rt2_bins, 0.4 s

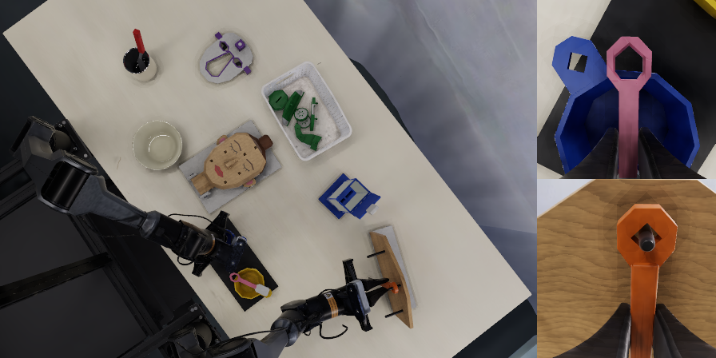R 445 -453 129, 90 -34 -28, -36 -93 1, 12. L 185 -150 39, 11 -20 -97, -88 -48 0, 9. Camera 348 -131 1175, 3 3 -100, 80 -60 0

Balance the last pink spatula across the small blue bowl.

0 128 128 128 128 128 128 153 128 128 128 128 128 128 179
